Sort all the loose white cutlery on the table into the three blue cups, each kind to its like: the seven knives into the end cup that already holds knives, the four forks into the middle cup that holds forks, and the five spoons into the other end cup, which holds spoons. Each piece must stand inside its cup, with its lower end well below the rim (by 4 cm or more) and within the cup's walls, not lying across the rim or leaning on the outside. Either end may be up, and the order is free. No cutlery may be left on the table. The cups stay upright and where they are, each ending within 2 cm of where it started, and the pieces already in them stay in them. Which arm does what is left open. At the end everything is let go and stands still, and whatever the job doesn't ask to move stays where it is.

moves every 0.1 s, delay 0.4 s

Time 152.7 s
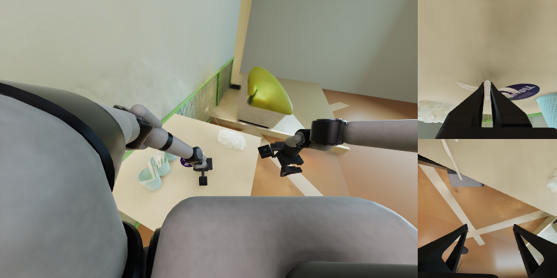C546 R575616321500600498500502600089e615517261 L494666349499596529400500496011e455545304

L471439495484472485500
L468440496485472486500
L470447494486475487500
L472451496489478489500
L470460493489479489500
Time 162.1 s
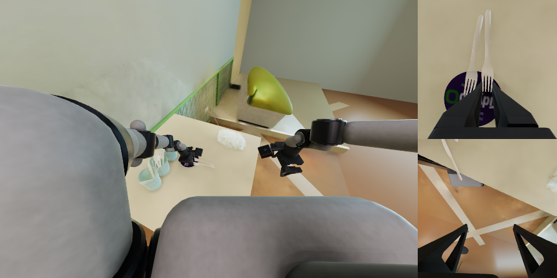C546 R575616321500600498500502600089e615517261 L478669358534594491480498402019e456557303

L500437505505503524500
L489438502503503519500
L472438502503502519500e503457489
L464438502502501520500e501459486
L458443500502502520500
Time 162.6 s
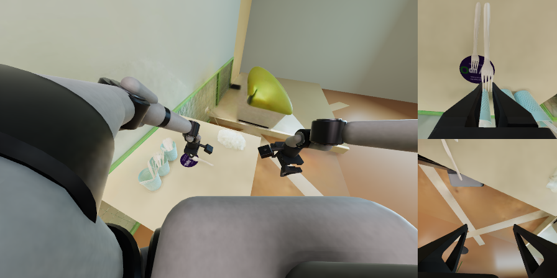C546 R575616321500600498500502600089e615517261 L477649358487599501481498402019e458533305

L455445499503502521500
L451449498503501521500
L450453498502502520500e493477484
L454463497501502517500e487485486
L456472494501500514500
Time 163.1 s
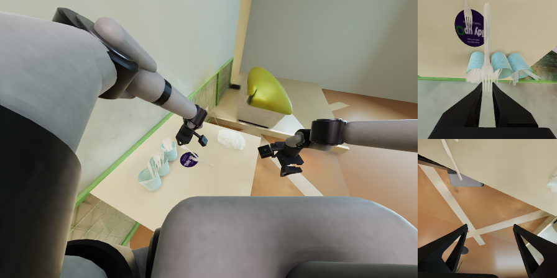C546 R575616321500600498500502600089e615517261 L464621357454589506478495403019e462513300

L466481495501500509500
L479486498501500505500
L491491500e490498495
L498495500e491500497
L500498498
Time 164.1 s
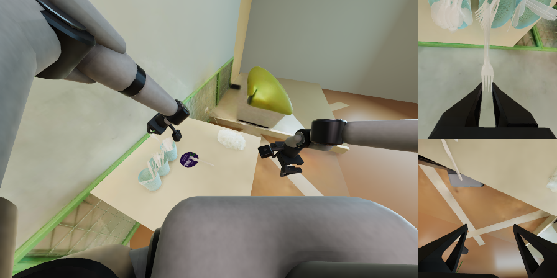C546 R575616321500600498500502600089e615517261 L434598356425565511478492403019e456502292

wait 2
L500512499501501506500
L499525498502501513500
L504545494499502511500
L507554491498501505500e500548523
L505544495e493541514
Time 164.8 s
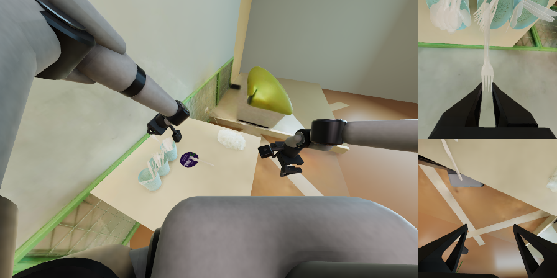C546 R575616321500600498500502600089e615517261 L433598356424564511479493403019e456504293

L501538493
L499532494
L503529498
L506526500
L506525499e495525503
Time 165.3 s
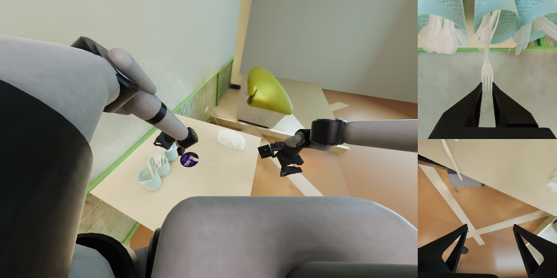C546 R575616321500600498500502600089e615517261 L435618353417555512479490403019e459521302

L504514501500502500514e494516501
L499506497499500500514
L495501497500499501510
L497499499
L498500499
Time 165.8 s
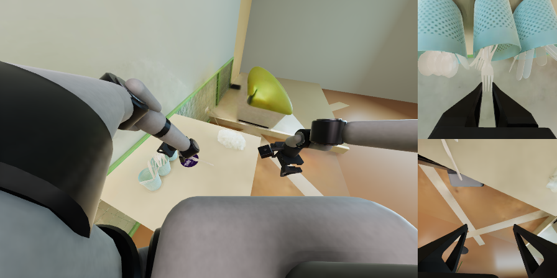C546 R575616321500600498500502600089e615517261 L437630353417555514478491403021e458532304

L498500499
hold
hold
hold
hold
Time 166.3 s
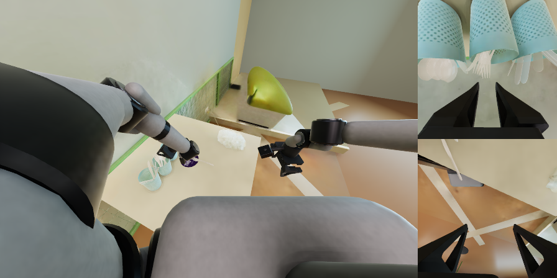C546 R575616321500600498500502600089e615517261 L436631352417555513478490403032e457533304

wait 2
L504486500499500497500
L507473500499500495500
L515468504498500488507
L523472507496500481507
L533490511495501476500
L538506515495501473500e476500491
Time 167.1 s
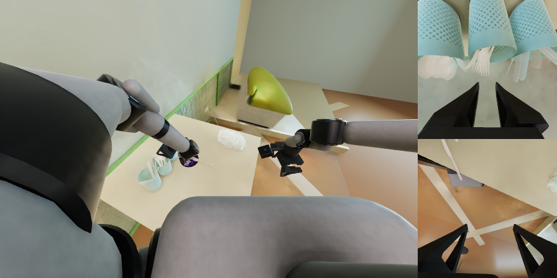C546 R575616321500600498500502600089e615517261 L437628351418556513478490403032e456531303

L546525514493501468500e475518496
L546537511491501464500
L545545509491500463500
L543547510491500463500
L541553507490501462500
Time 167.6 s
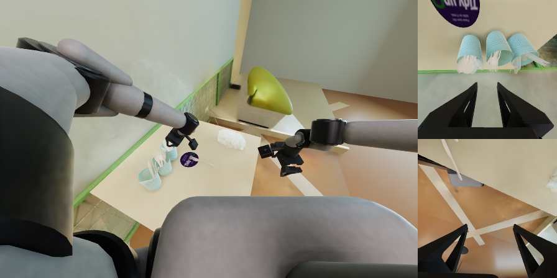C546 R575616321500600498500502600089e615517261 L455621357446584508473491404038e448521298

L539556505490501463500
L531557500492500469500
L527554496493501474500
L517541495496501485500
L511531493497501494500
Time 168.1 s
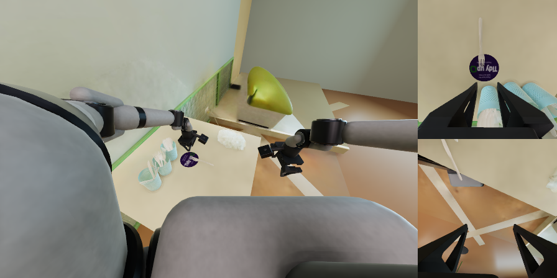C546 R575616321500600498500502600089e615517261 L475639364503600494466496406038e441538299

L510514497499502497500
L508500502
L504497502
L503498502
L502498502
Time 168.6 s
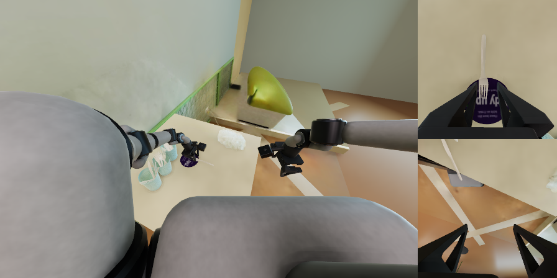C546 R575616321500600498500502600089e615517261 L483663363538591484466498406038e451562302

L502497502
L502499501
L501499501
hold
hold
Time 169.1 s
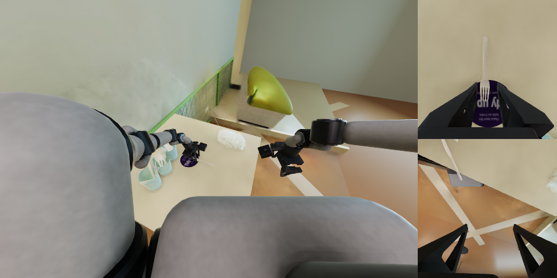C546 R575616321500600498500502600089e615517261 L485664364539591484466498406038e453563303

hold
L500510501
L501520503
L504521499
L508521490
L505514492
L502509497
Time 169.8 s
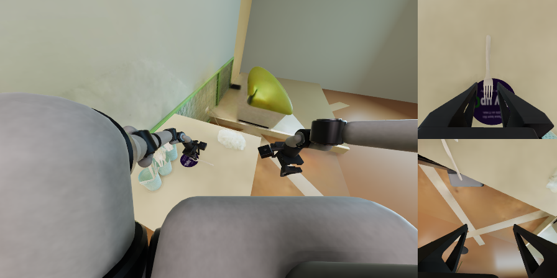C546 R575616321500600498500502600089e615517261 L484663367539591486465501406038e454564303

L501505499500501500476
L503503497500501499476
L502504495499501500488
L501503497499500500495
L501503497499499500495
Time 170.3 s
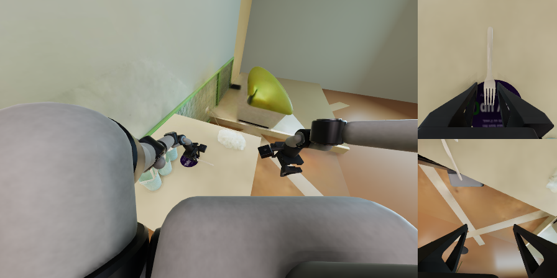C546 R575616321500600498500502600089e615517261 L484669367539591485465499406038e458570303

L501504497500500500495
L501503498500500500505
L500503498
L500503497
L500503498
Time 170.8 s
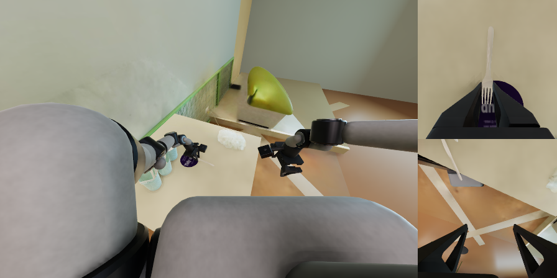C546 R575616321500600498500502600089e615517261 L485669367539591485464500407021e458571303

L499502498
L499503498
L499502498
L499502498
L498502498
L497502499
L498502498
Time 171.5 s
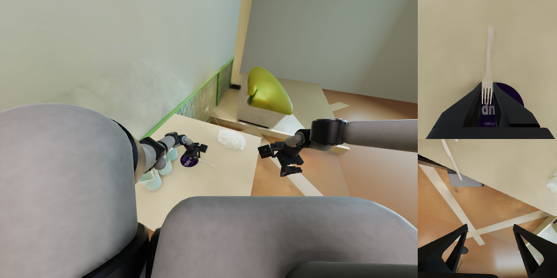C546 R575616321500600498500502600089e615517261 L486669367539591485464500407021e458571303

L498502498
L498501499
L505492500501501502500
L497487499502500507500
L491473505505499512500
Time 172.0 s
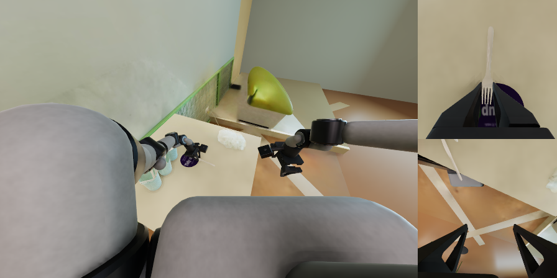C546 R575616321500600498500502600089e615517261 L486669366540591485464500407021e458570303

L483446511510499519500
L481425512513502525500e460425494
L473415512515504525500e467422490
L462422507514504523500
L453434501511503522500
L456441496510504520500
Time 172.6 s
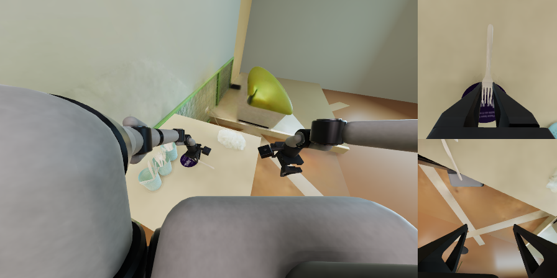C546 R575616321500600498500502600089e615517261 L484661361519597488463495407020e452554303

L457444495510505520500
L451447494510504521500
L443452493510504522500
L440457490510504522500
L445465490509504520500
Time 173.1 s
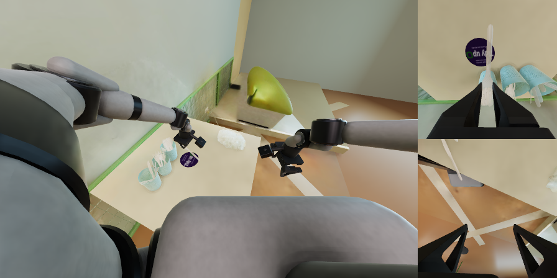C546 R575616321500600498500502600089e615517261 L466629360480598508457498410020e442523296

L451471492508503517500
L466479495506503511500e488493482
L478486497504502506500e486498484
L489492497
L498498497
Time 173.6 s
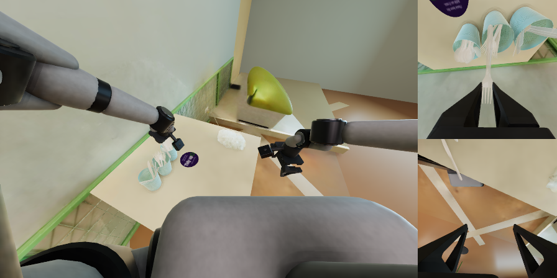C546 R575616321500600498500502600089e615517261 L437611355447581525452495413020e439508285

L503498499
L502498499
L502498499
L502498499
L501498500
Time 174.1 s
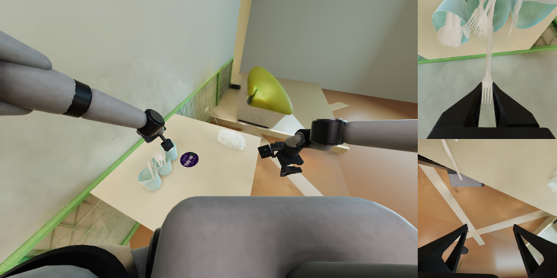C546 R575616321500600498500502600089e615517261 L428606355441575530450496413020e435506280

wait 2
L500511497502501505500
L499522495505502511500
L505538490502502509500
L510546488499502505500e501537522
L507538493e497534515
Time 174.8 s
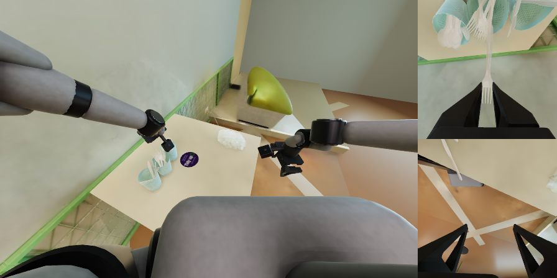C546 R575616321500600498500502600089e615517261 L428606355440573531451496413020e436507281

L503533491
L502528493
L507526497
L506523498
L507523497e496522503
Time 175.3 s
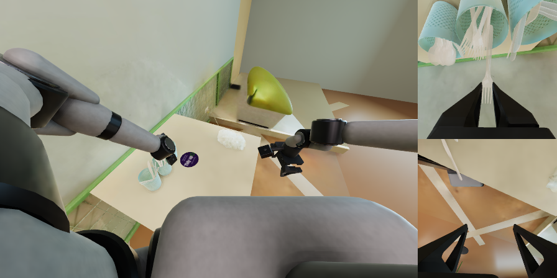C546 R575616321500600498500502600089e615517261 L430623350433566534449493414020e437520290

L505511501501501499515e495514500
L499504498501499500515
L495501497500499501509
L497501499
L498501499
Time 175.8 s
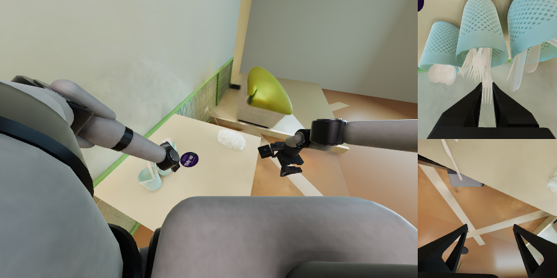C546 R575616321500600498500502600089e615517261 L433633348433566536448493415022e437529293

L498500499
hold
hold
hold
hold
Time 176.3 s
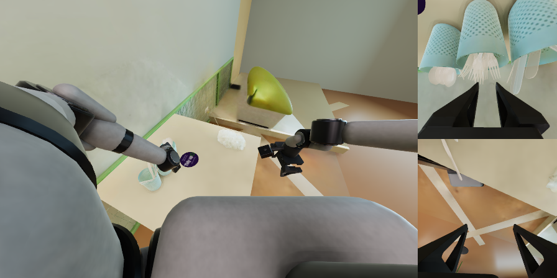C546 R575616321500600498500502600089e615517261 L433634348433565535449494414033e436530292

hold
L503486499500499498500
L506472497500499496500
L515464493501496491493
L521467488500494487493
L535483480499492482500
L542495475499491481500
L551507467499491477500
L558515461499490474500e481524491
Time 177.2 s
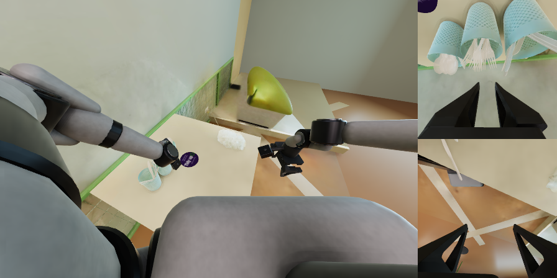C546 R575616321500600498500502600089e615517261 L436625345437571532451497413028e434523288

L559516460498489474500
L559518459497489474500
L558519459497488474500
L558519459497488474500
L558521457497489474500
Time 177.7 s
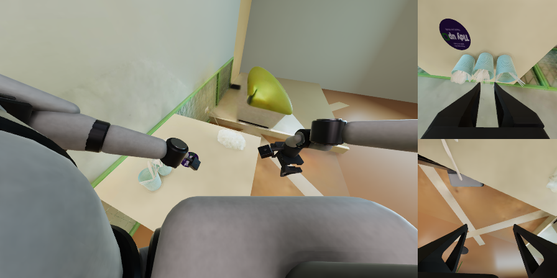C546 R575616321500600498500502600089e615517261 L462623330465591522467511406026e427525282

L558522457497489474500
L558524457496489474500e499559479
L558525457496488474500e504555476
L559525462497489473500
L560526463497489473500
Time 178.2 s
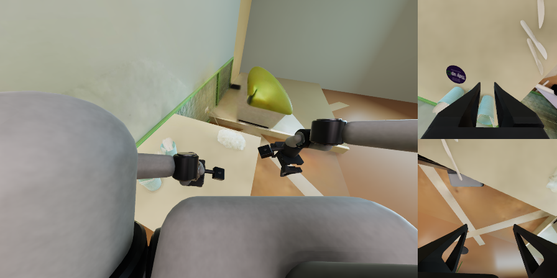C546 R575616321500600498500502600089e615517261 L493632311508598517493517402026e421548277

L552528464497489476500
L549525468497490478500
L535530479498491482500e515529476
L525535487500492485500
L511532495500495492500
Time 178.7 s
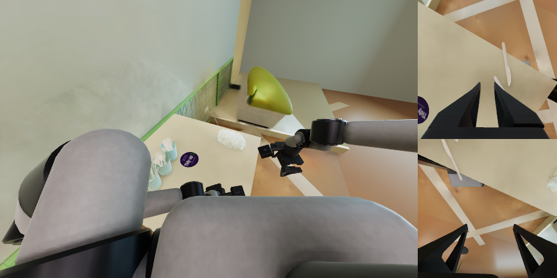C546 R575616321500600498500502600089e615517261 L522644291549586516518509402026e423575264

L505523501501497497500
L504509503
L502502505
L501499505
L501498505
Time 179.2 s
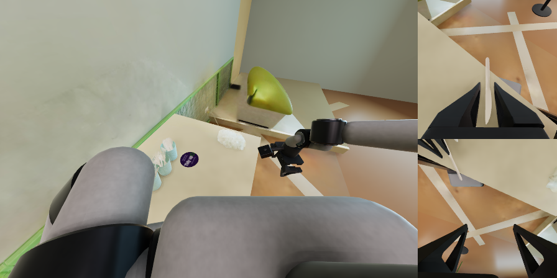C546 R575616321500600498500502600089e615517261 L535660281567572519529498404026e429587253

L500498505
L500499505
L500500503
hold
hold
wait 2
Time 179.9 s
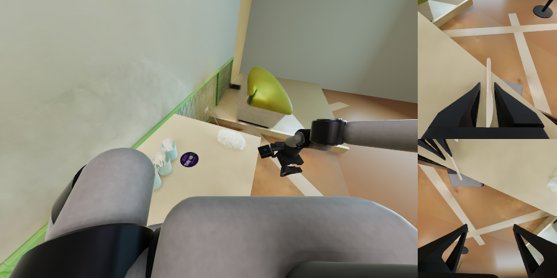C546 R575616321500600498500502600089e615517261 L535662282567571521530499405026e430589252

L500501500
L499503499
L499505498
L498506498
L498506498
L498505498e501504489
L497506497e501504488
L499505492
L498507493
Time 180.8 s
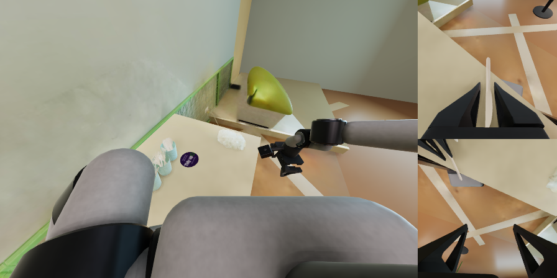C546 R575616321500600498500502600089e615517261 L536663282568571521530499405026e430589252

L499506495
L498508496499500501500
L499507497
L500506498
L500505498e502504492
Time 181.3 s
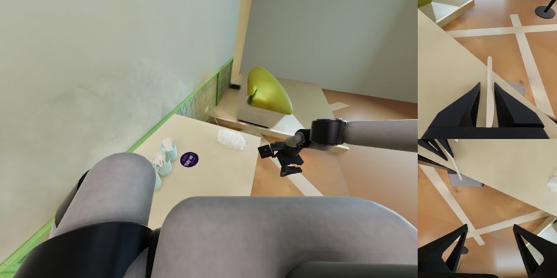C546 R575616321500600498500502600089e615517261 L535665282567570523531501405026e431591249

L499506498e502504491
L501506495
L501504496
L500504499
L500505498
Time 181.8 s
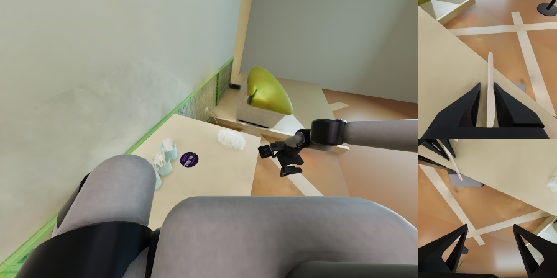C546 R575616321500600498500502600089e615517261 L534668282566571524532502405026e432592247

L500506497
L501504497499500500483
L500503497499500500483
L500500500500500500492
hold
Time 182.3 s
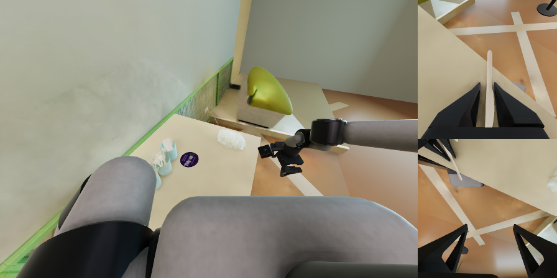C546 R575616321500600498500502600089e615517261 L535669282567571523532501405026e432592246

hold
hold
L497488504497500507500
L494475509495500514500
L490456516497505518500
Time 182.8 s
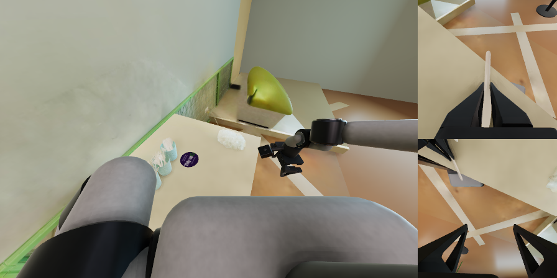C546 R575616321500600498500502600089e615517261 L535669281567570523532501405012e433592247

L483446523499509520500
L470445525502513519500
L460450524503516518500
L448457521503517520500
L443458524504517520500
L441459524504517520500e481401535
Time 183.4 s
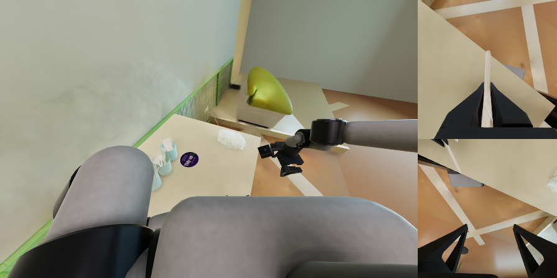C546 R575616321500600498500502600089e615517261 L528652288545588516524505403012e431587257

L438461528504517521500e488392520
L435463531504517521500e494392500
L431465535506516521500
L431470537507516521500
L432474535505516521500
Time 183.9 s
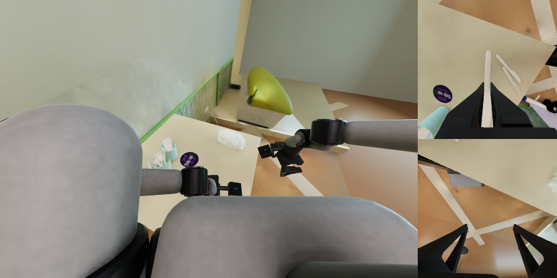C546 R575616321500600498500502600089e615517261 L505631296520598509490511401012e423554276

L432478534504515520500
L432480534505515520500
L432483533504515520500e505477476
L434486531503515519500
L442488528503513517500
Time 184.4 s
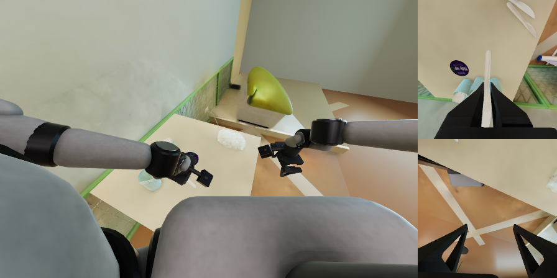C546 R575616321500600498500502600089e615517261 L473617312489598515455508411012e422514268

L449490522502511515500
L464494513501507509500e495502491
L475495510501503505500e493505491
L486499502
L492504496
